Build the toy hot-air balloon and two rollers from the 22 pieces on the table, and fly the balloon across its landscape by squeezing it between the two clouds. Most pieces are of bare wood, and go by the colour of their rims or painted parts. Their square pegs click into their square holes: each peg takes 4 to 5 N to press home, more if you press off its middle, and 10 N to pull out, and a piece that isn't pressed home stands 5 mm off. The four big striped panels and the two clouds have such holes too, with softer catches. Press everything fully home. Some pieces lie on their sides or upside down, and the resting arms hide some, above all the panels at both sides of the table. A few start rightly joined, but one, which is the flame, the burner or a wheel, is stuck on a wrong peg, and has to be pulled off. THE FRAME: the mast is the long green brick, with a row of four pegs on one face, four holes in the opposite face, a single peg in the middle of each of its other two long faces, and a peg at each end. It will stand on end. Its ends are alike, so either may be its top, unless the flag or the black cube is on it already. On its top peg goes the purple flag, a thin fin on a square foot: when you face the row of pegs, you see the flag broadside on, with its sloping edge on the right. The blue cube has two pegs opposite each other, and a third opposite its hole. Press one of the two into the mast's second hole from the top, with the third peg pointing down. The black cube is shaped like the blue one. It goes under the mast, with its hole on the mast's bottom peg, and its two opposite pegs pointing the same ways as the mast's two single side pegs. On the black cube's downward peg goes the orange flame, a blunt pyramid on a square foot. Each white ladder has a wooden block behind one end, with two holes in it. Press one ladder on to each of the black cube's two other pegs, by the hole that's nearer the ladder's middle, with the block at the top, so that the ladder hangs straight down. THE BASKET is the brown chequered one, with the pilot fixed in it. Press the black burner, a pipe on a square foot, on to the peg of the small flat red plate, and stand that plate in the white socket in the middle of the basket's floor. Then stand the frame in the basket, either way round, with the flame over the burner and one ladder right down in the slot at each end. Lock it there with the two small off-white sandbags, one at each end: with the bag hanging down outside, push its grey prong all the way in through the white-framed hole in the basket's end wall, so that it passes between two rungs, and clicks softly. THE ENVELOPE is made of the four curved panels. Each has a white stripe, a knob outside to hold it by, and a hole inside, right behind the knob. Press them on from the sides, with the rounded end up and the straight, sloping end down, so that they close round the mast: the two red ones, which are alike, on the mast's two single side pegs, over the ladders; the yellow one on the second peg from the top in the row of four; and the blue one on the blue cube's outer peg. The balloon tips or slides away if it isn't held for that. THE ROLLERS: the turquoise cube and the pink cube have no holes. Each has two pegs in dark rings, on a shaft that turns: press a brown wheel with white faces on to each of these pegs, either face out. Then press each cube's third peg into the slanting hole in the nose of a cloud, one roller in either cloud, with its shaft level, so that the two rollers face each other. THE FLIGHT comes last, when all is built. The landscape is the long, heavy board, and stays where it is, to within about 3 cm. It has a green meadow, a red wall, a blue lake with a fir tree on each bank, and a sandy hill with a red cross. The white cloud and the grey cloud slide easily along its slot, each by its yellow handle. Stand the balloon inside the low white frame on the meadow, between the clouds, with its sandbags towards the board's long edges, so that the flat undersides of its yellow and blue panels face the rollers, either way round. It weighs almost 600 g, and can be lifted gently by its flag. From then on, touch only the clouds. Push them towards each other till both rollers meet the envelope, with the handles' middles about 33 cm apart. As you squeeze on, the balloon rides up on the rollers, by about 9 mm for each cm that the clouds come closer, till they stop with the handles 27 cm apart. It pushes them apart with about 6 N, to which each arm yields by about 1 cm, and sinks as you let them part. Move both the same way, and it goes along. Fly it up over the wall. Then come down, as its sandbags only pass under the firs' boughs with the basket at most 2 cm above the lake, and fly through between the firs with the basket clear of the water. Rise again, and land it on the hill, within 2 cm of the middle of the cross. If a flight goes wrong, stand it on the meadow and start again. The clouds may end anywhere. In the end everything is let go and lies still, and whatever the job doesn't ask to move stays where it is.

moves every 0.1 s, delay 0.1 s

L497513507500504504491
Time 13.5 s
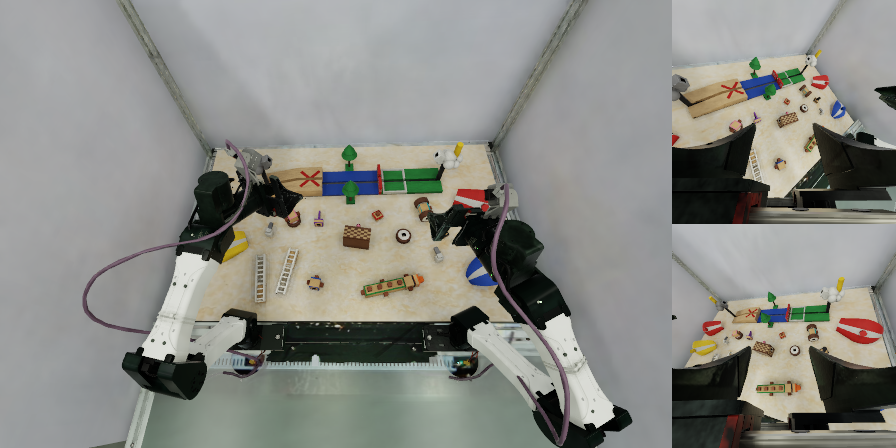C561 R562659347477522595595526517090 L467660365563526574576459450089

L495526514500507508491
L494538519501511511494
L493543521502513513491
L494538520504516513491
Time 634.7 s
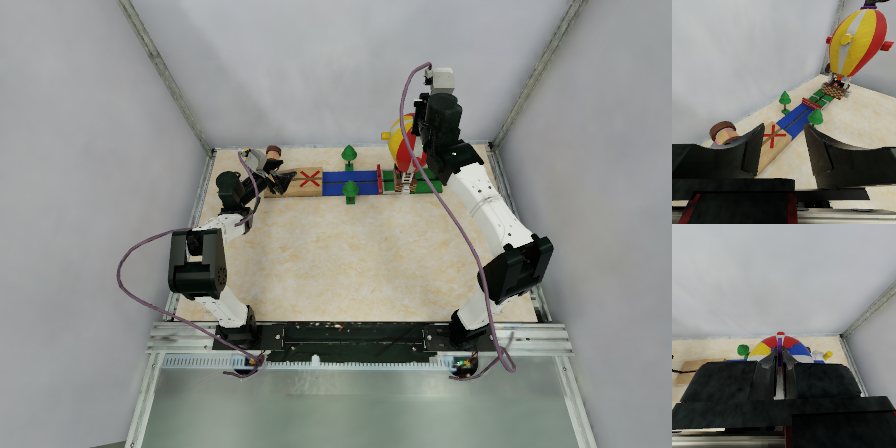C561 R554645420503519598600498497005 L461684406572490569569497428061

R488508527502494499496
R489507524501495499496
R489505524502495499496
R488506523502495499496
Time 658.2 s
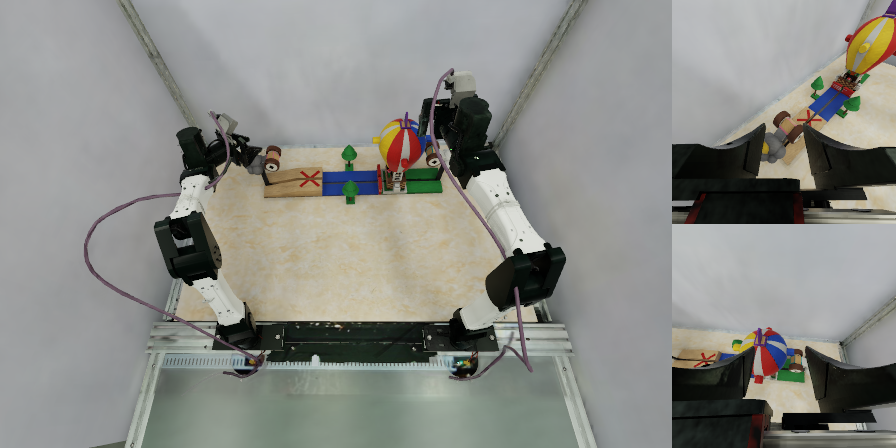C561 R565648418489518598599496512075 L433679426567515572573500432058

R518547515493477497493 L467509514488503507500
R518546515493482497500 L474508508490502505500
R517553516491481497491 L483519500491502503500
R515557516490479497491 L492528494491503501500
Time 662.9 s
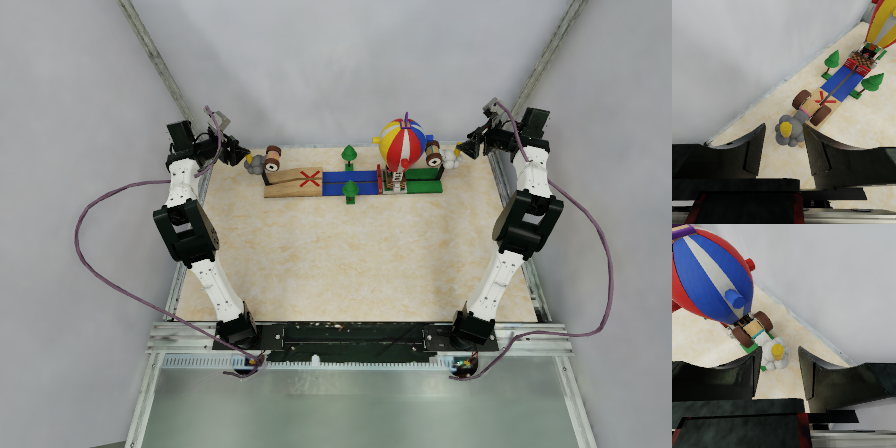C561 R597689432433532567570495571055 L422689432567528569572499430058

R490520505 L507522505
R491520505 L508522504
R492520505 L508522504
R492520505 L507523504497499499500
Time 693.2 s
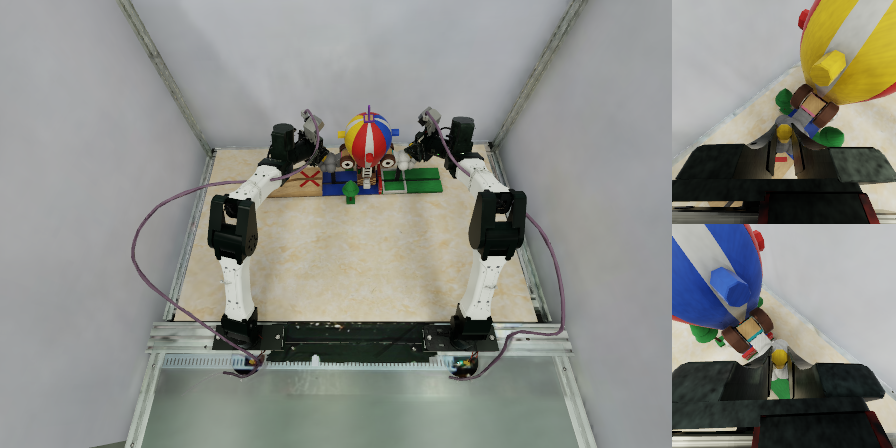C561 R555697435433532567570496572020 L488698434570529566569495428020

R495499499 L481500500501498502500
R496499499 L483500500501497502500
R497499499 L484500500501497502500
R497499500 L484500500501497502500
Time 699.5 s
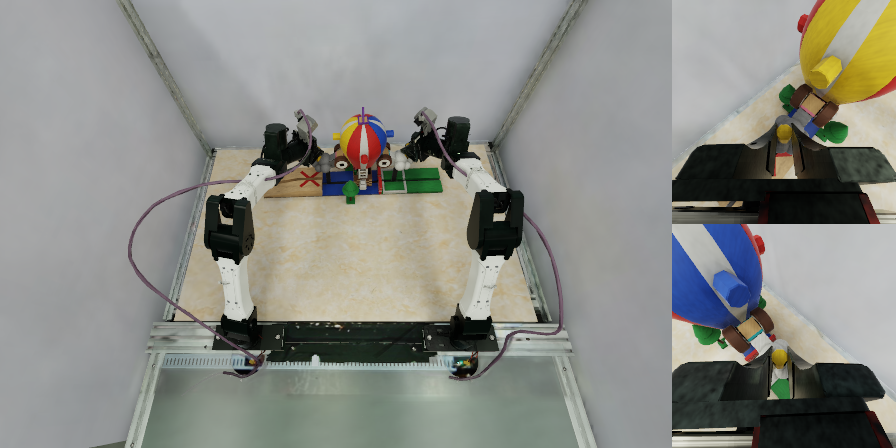C561 R552697435432532566569496573020 L484698434571528565568495427020

L483500500501496502500
L483500500501496502500
L483500500501496502500
L483500500501496502500
L483500500501496502500
L483500500501496502500
L484500500501496502500
L484500500501496502500
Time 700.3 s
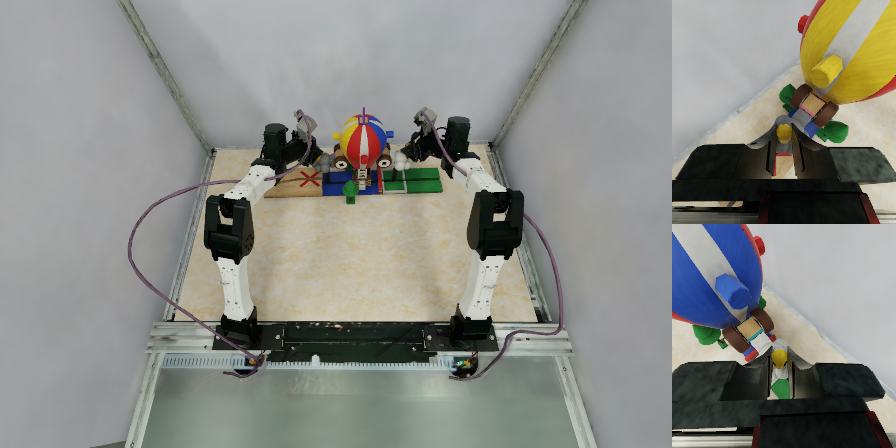C561 R552697435432532566569496573020 L484698434571528565568495427020

L484500500501496502500
L484500500501496502500
L484500500501496502500
L484499500501496502500
L484500500501496502500
L484500500501496502500
L484500500501496502500
L484500500501496502500
R498499500 L482499500501496502500
R495499500 L480499500501496502500
R493499500 L478500500501496502500
R491499500 L477500500501496502500
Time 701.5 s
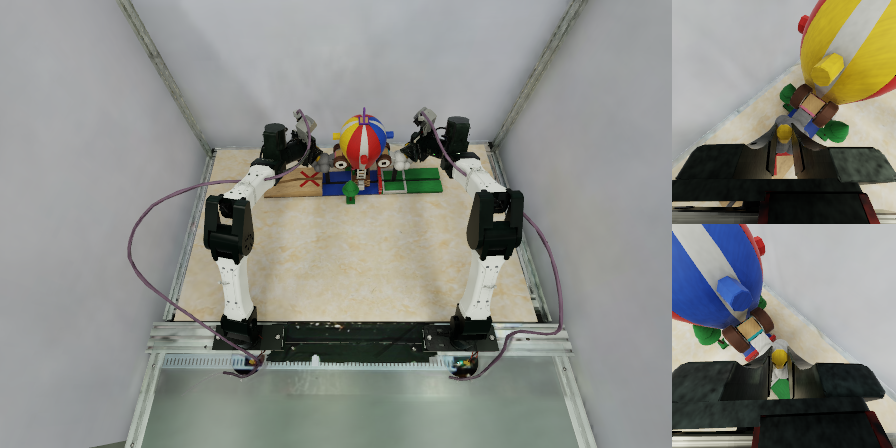C561 R551697435432532566569496573020 L483698434571528565568495427020

R494499500 L479499500501496502500
R496499500 L482499500501496502500
L484500500501496502500
L485499500501496502500
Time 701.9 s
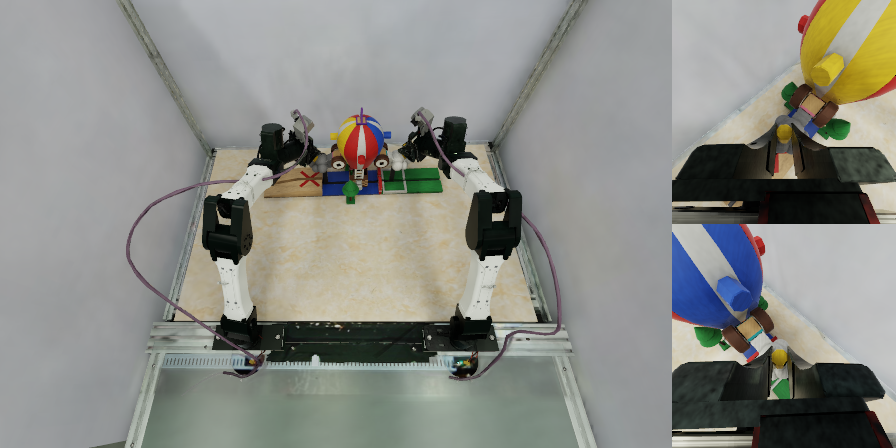C561 R549697435432533566569496573020 L482698434571528565568495427020

L485500500501496502500
L485500500501496502500
L485500500501496502500
L485499500501496502500
L485500500501496502500
L485499500501496502500
L485499500501496502500
L485500500501496502500
L485500500501496502500
R496499500 L482500500501496502500
R494499500 L480499500501496502500
R492499500 L478500500501496502500
R490499500 L477500500501496502500
R490499500 L476500500501496502500
R490499500 L476500500501496502500
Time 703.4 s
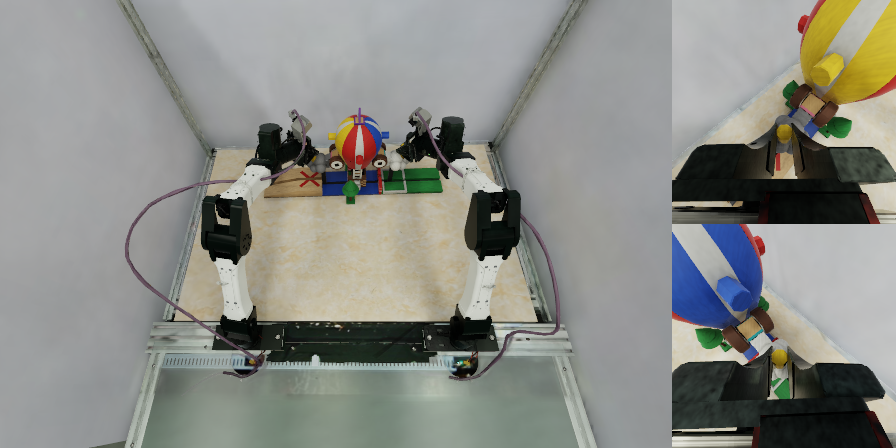C561 R547697435432533566569496573020 L479698434571529564568495427020

R493499500 L479500500501496502500
R496499500 L482500499501496502500
R498499501 L484500499501495502500
L485500499501495502500
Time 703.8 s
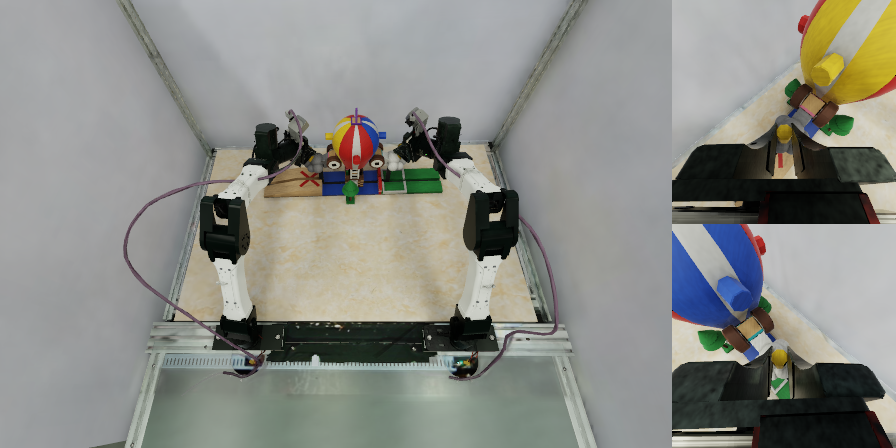C561 R545697435432533566569496573020 L477698434571528564568496427020

L486500499501495502500
L486500499501496502500
L486500499501496502500
L486500499501496502500
L486500499501496502500
L486500499501496502500
L486499499501496502500
L486500499501496502500
L486500499501496502500
R497499500 L483500500501496502500
R494499500 L481500500501495502500
R492499500 L478500500501495502500
R490499500 L477500500501496502500
R490499500 L476500500501496502500
R490499500 L476500499501496502500
R492499500 L479500499501495502500
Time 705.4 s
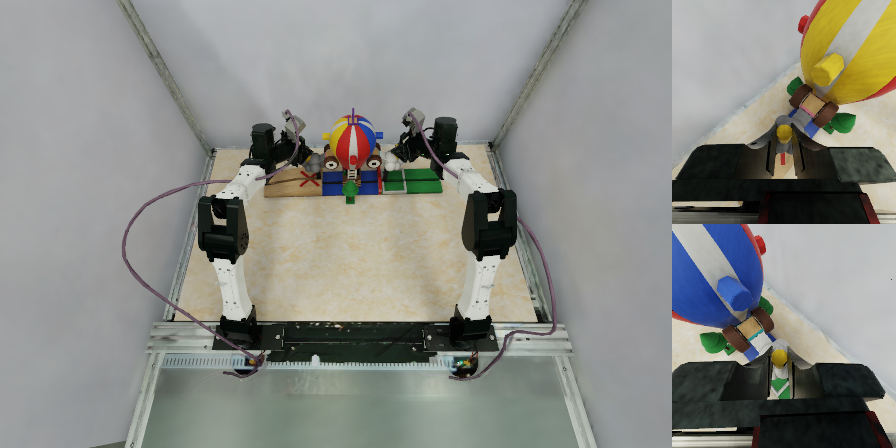C561 R543697435432533566569496573020 L475698434571528564568496427020

R495499501 L482500499501495502500
R498499501 L485500499501495502500
L486500499501496502500
L486500499501496502500
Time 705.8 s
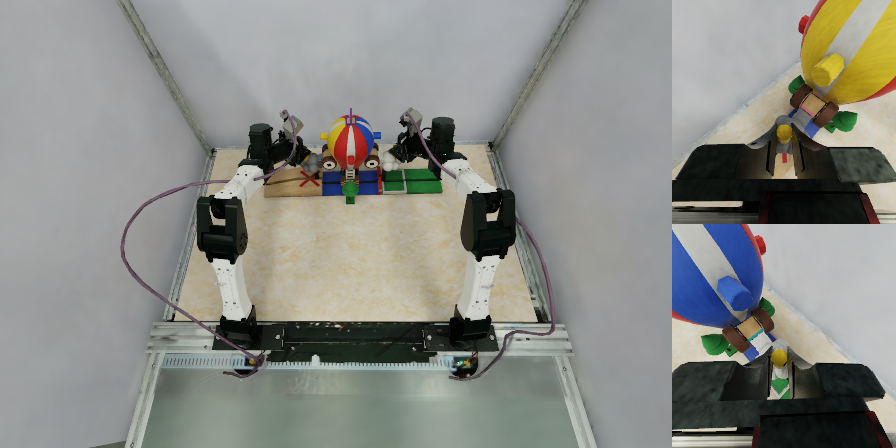C561 R542697435432533566569496573020 L474698434571528565568496427020

L486500499501496502500
L486500499501496502500
L486500499501496502500
L486500499501496502500
L486500499501496502500
L486500499501496502500
L486500499501496502500
L486500499501496502500
R496499500 L483500500501496502500
R494499500 L481499500501496502500
R492499500 L479499500501496502500
R490499500 L477500499501496502500
R489499500 L477499499501495502500
R489499500 L477499499501495502500
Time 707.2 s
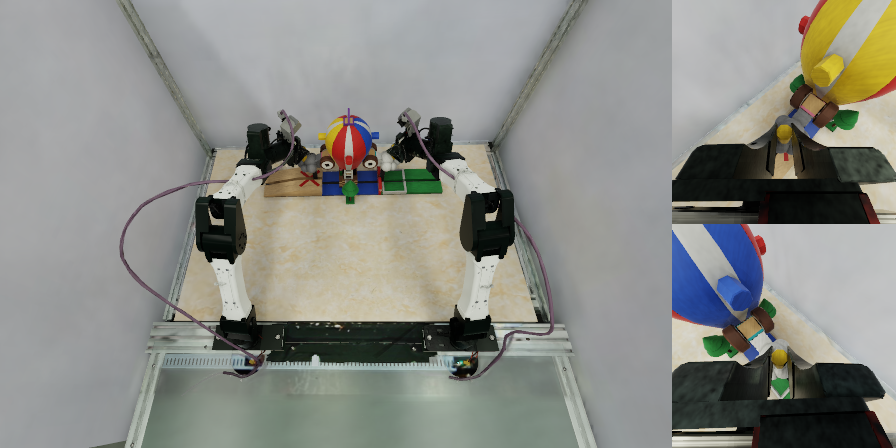C561 R539697435433533566569496572020 L471698434571528565568496427020

R492499501 L480499499501496502500
R495499501 L483500499500496502500
R497499501 L485500499500496502500
R498499501 L487500499500496502500
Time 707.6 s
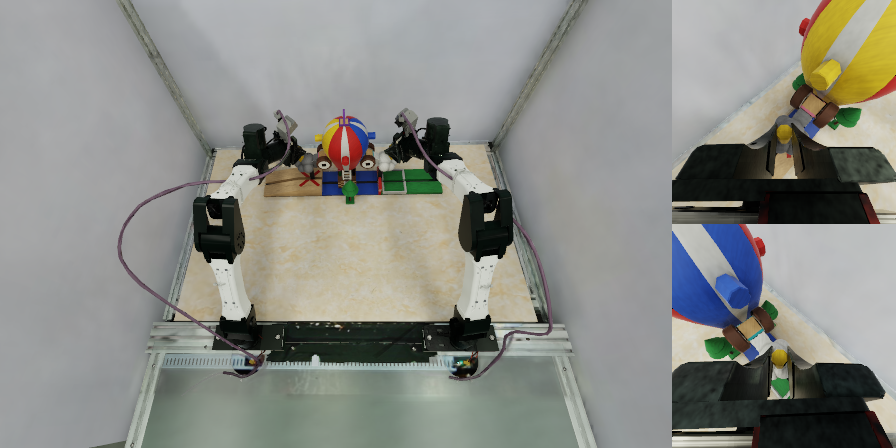C561 R538697435433533566569496572020 L469698435571528565568496427020

R498499501 L487499499501496502500
R497499501 L488499499501496502500
R497499501 L488499499501496502500
R498499501 L488500499500496502500
R498499501 L488499499501496502500
R498499501 L488500499501496502500
R497499501 L488500499501496502500
R498499501 L487499499501496502500
R498499501 L487500499500496502500
R495499500 L485500499500496502500
R493499500 L484500500500496502500
R490499500 L481500500501496502500
R489499500 L480500499501496502500
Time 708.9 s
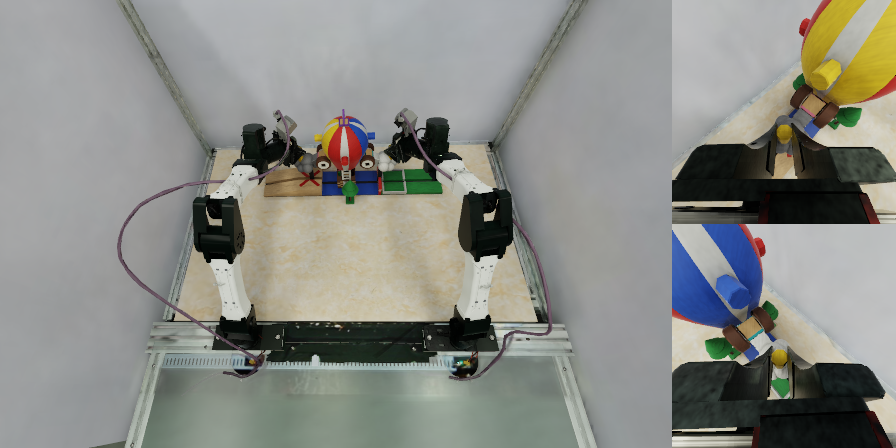C561 R537697435433533566569496572020 L469698435571528565568496427020

R488499500 L480500499500496502500
R487499500 L480500499500496502500
R490499500 L484500499500496502500
R492499500 L486499499500496502500
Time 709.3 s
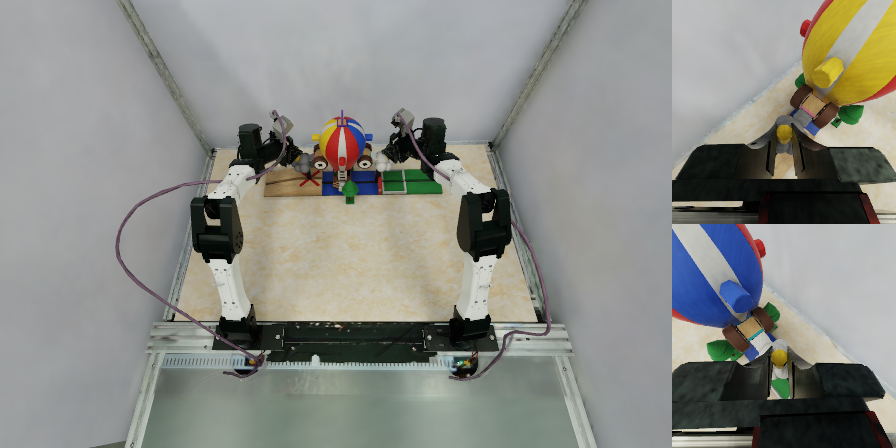C561 R535697435433533566569496572020 L466698435571528565568496427020

R495499500 L488499499500496502500
R496499500 L487499500500495502500
R496499501 L488500500500495502500
R496499501 L488499500500495502500
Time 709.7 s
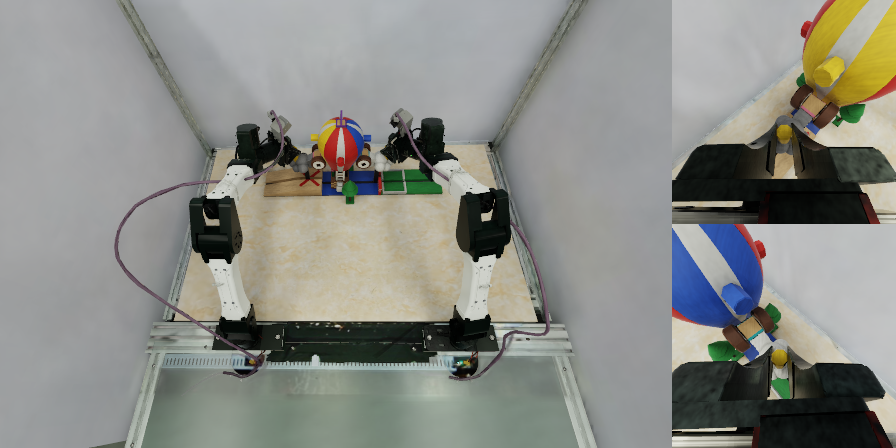C561 R535697435433533566569496572020 L465698435571528565568496427020

R496499501 L488500500500495502500
R496499501 L488499500501495502500
R497499501 L488500500500495502500
R496499500 L488499500500495502500
R496499500 L488500500500495502500
R496499501 L488500500500495502500
R496499501 L488500500500495502500
R496499500 L488499500501495502500
R494499500 L486499500500495502500
R492499500 L484500500500495502500
R489499500 L482499500500495502500
R488499500 L481499499500496502500
R487499500 L481499499501496502500
R487499500 L482499499500496502500
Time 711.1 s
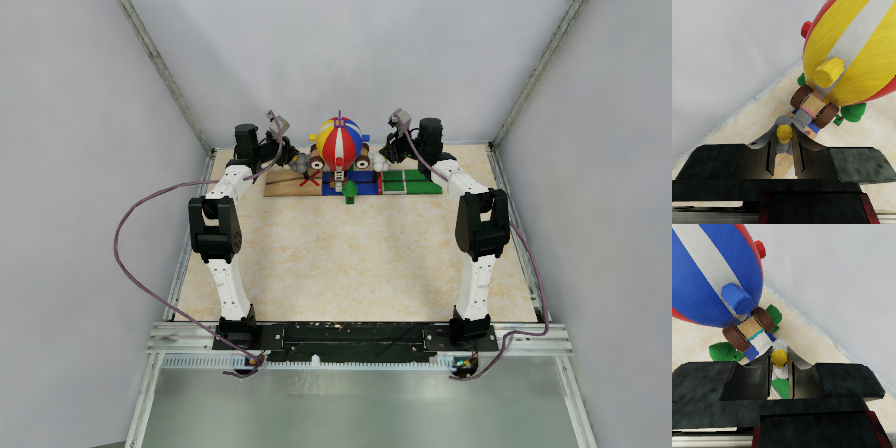C561 R533697435433533566569496572020 L463698435571528565569496427020

R489499500 L484500499500496502500
R491499500 L487499499500496502500
R493499500 L490499499500496502500
R494499500 L491499499500496502500
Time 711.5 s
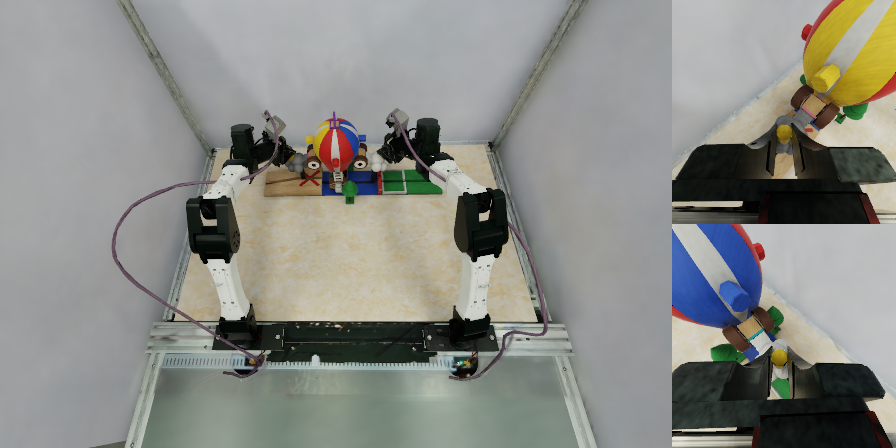C561 R532697435433533566569496572020 L461698435570528565569496428020

R494499500 L491500499500496502500
R494499500 L491499499500496502500
R494499500 L491499499500496502500
R494499500 L491499499500496502500
R494499500 L491499499500496502500
R494499500 L491499499500496502500
R494499500 L491500499500496502500
R494499500 L491499499500496502500
R494499500 L491499499500496502500
R492499500 L493500499500496502500
R489499500 L495500499500496503500
R487499500 L496500499500496502500
R485499500 L497500500500496502500
R483499500 L499500499500496502500
R482499500 L500500499500496502500
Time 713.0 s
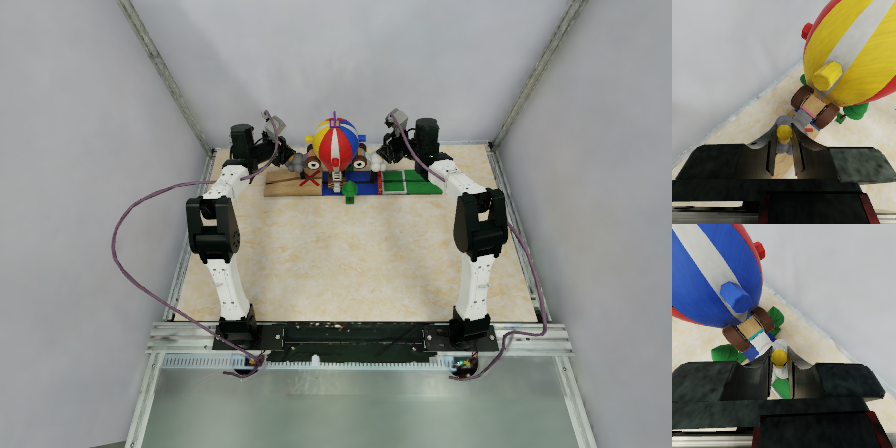C561 R530697435433533566569496572020 L461698435570528565569496428020

R483499500 L501500499500496502500
R483499500 L502500500500496502500
R484499500 L503500500500496502500
R484499500 L504500500500496502500
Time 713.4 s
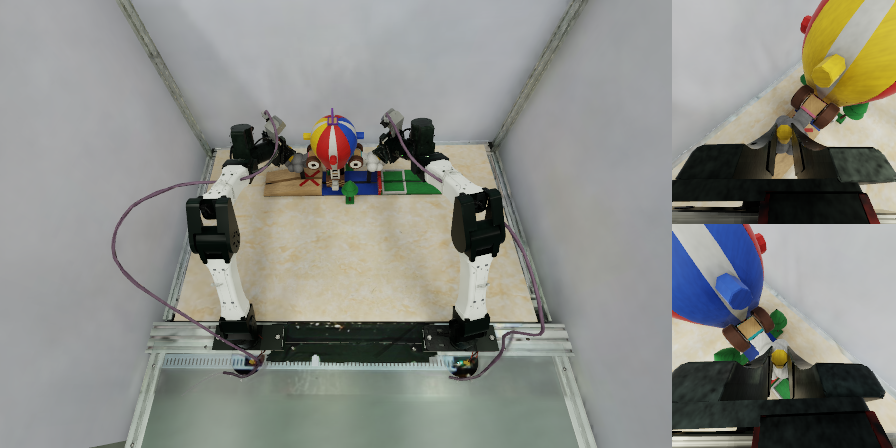C561 R528697435433534566569496572020 L461698435570528565569496428020

R484499500 L505500499500496502500
R484499500 L506500499500496502500
R486499500 L505500500500496502500
R489499500 L504500499500496502500
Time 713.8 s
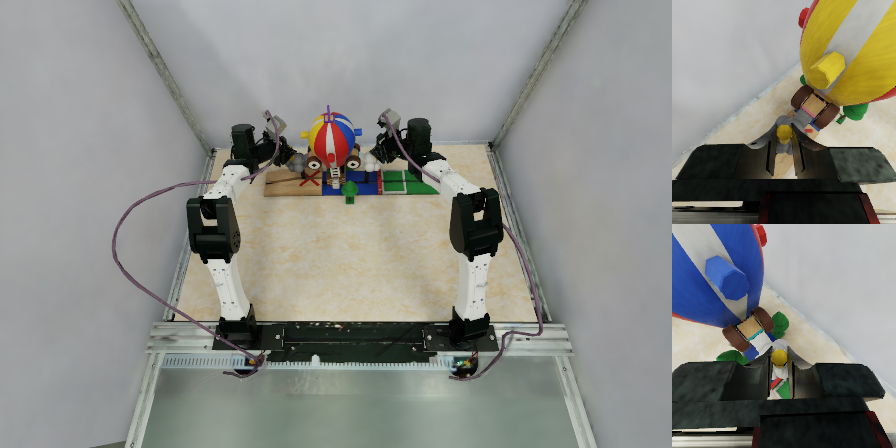C561 R526697435433534566569496572020 L461698435570528566569496428020

R490499500 L504500499500496502500
R491499500 L503500499500496502500
R492499500 L502500499500496502500
R492499500 L502500499500496502500
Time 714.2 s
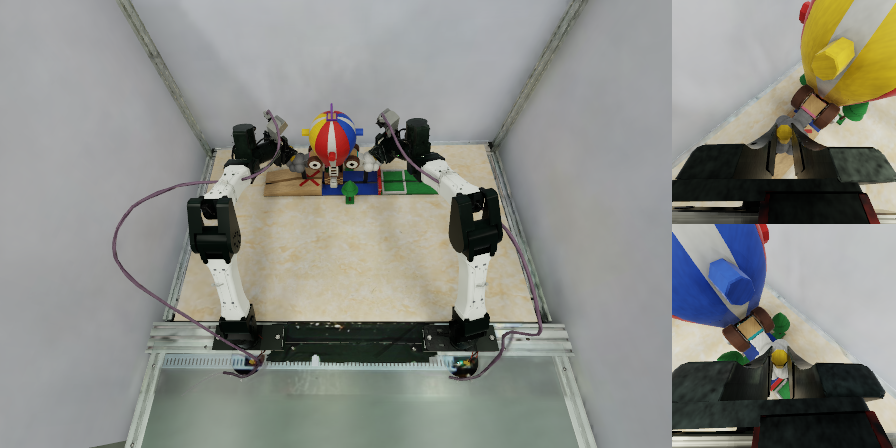C561 R525697435433534566569496572020 L462698435570528566569496428020

R492499500 L502500499500496502500
R492499500 L502500499500496502500
R492499500 L502500499500496502500
R493499500 L502500499500497502500
R493499500 L502500499500497502500
R493499500 L502500499500497502500
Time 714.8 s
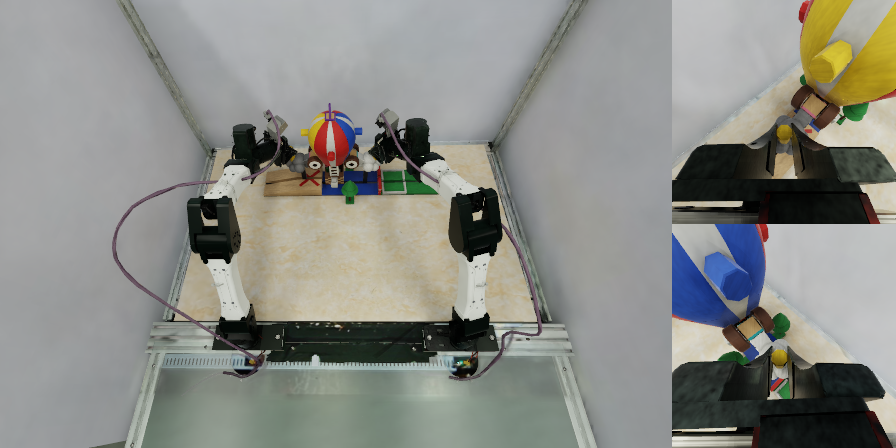C561 R524697435433534566569496572020 L462698435570528566569496428020

R494499500 L502500499500497502500
R494499500 L502500499500497502500
R494499500 L502500499500497502500
R494499500 L502500499500497502500
R494499500 L502500499500497502500
R494499500 L502500499500497502500
R494499500 L502500499500497502500
R494499500 L502500499500497502500
R494499500 L502500499500497502500
R490499500 L497500499500497502500
R487499500 L493500500501497502500
R483499500 L489499500501497502500
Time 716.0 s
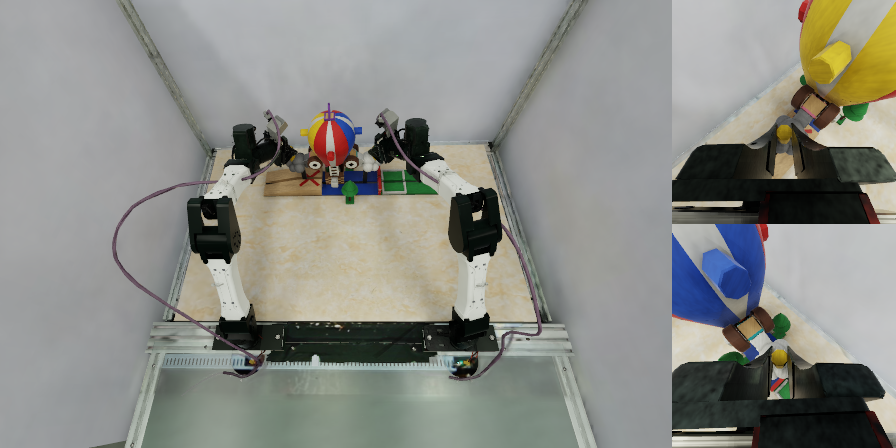C561 R524697435433534566569496572020 L462698435570528566569496428020

R481499500 L486500499501497502500
R481499500 L483500499501497502500
R481499500 L483500499501497502500
R482499500 L483500499500497502500
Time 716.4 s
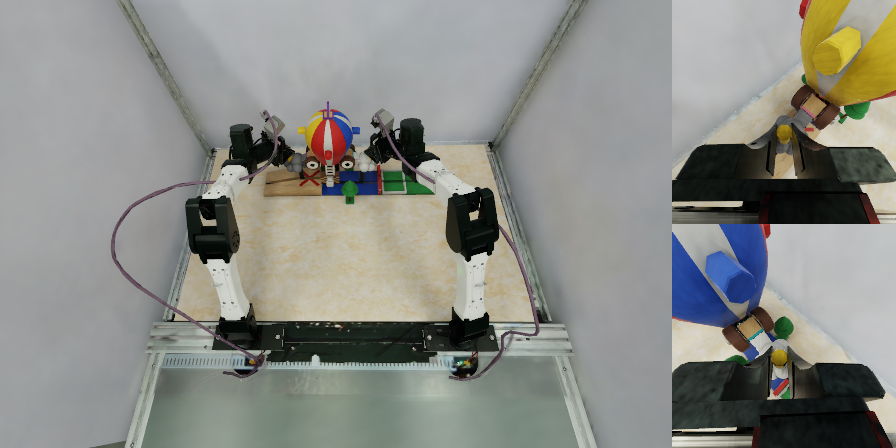C561 R520697435433534566569496572020 L459698435570528566570496428020

R482499500500502501500 L483500499500497502500
R482499500 L483500499500497502500
R482499500 L483500499500497502500
R482499499 L483500499500498503500
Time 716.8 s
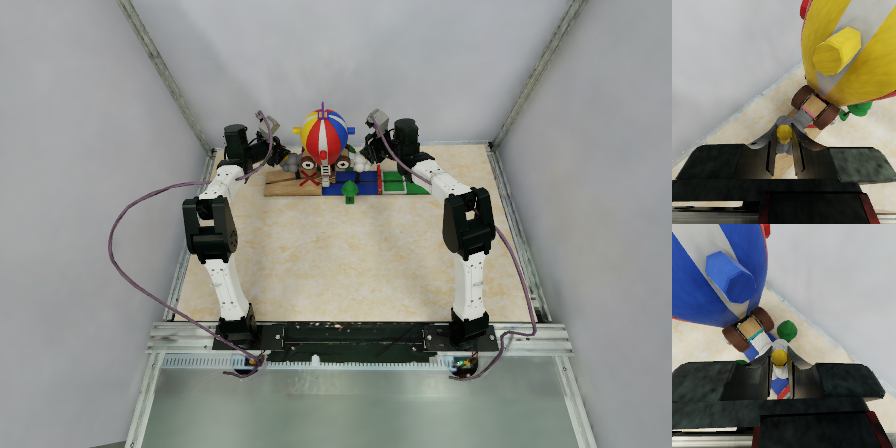C561 R516697435433534567570496572020 L455698435569528567570496429020

R482499499 L483500498500498503500
R482499499 L483500498500498503500
R482499499 L483500498
R482499499 L484500498
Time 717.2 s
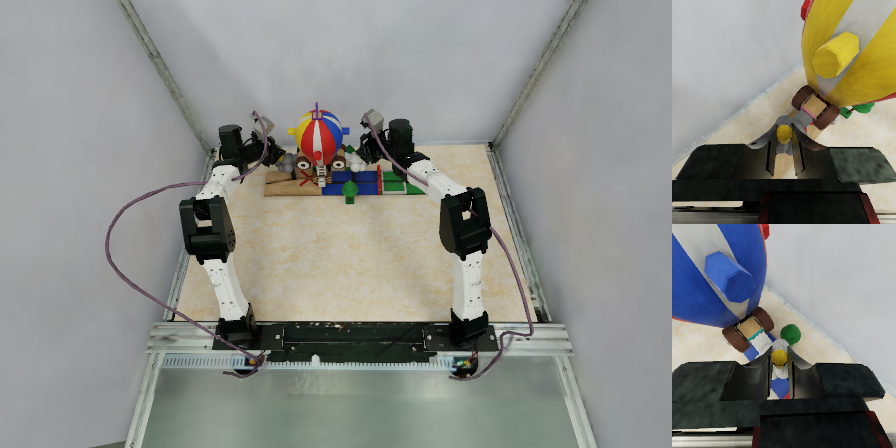C561 R513697435434534567570496571020 L451698436568528567571496430020

R482499499 L485500498
R482499499 L485500498
R482498499 L485500498
R486499499 L488500498
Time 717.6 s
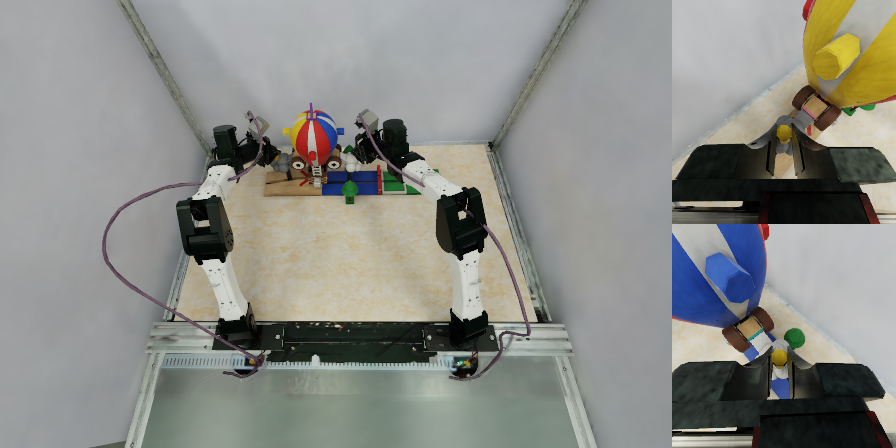C561 R509697435434533567570496571020 L447698436567528568572496431020

R487499499 L489500498
R488499499 L490500498
R488499499 L492500497
R487499499 L492500497
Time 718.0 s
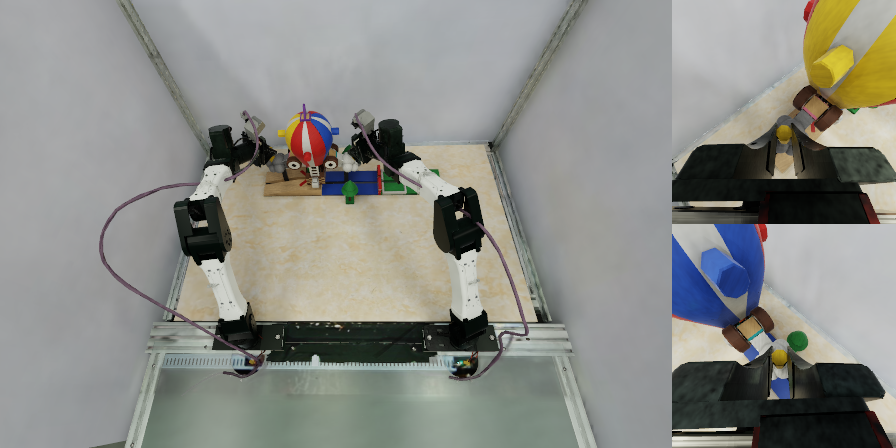C561 R506697435434533567570496571020 L443698436566529569573497432020

R487499499 L492500497
R487498499 L493500497
R490498499 L496500497
R492499499 L499500497
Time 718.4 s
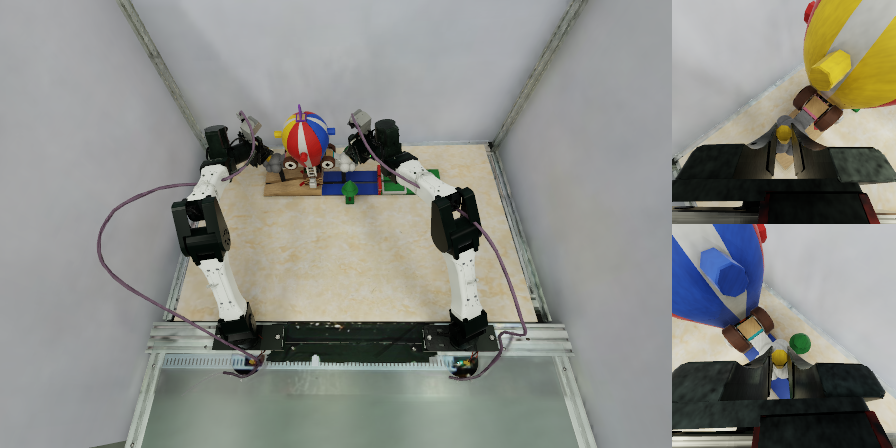C561 R504697435434533567570496571020 L440698436565529570574497432020

R494499499 L502500497
R494499499 L504500497500503500500
R494499499 L505500497500503500500
R494499499 L505500497500503500500
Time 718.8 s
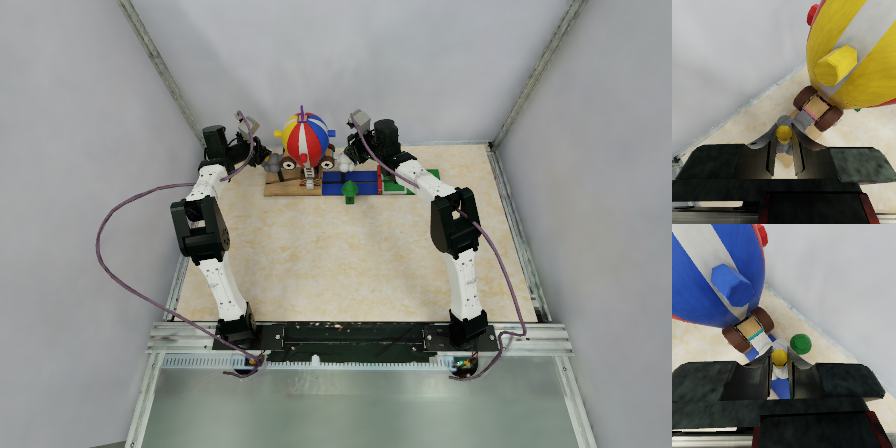C561 R504697435434533567570496571020 L440698436565529570574497433020

R494498499 L505500497500503500500
R494499499 L505500497500503500500
R494499499 L505500497500503500500
R494499499 L505500497500503500500
R494499499 L505500497500503500500
R494499499 L505500497
R495499499 L505500497
R497498500 L502500498
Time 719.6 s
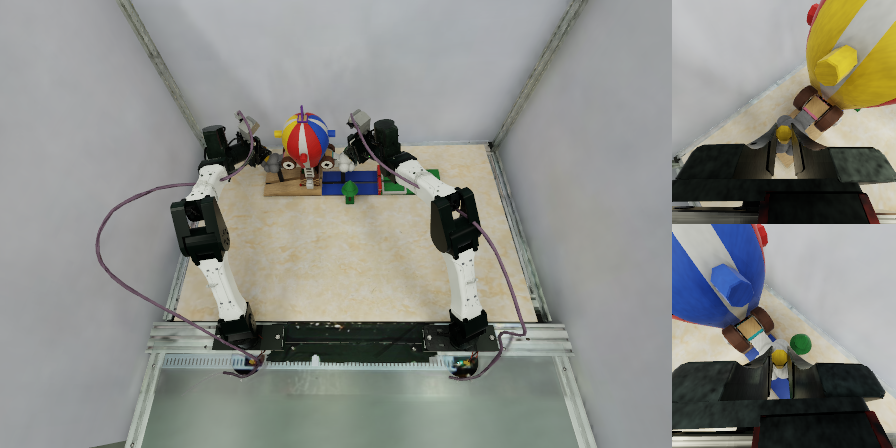C561 R504697435434533567570496571020 L440698436565530570574497433020

R501499501 L500500498
R502499501 L497500498
R504499501 L495499498
R506499500 L493499498
R507499500 L491499498
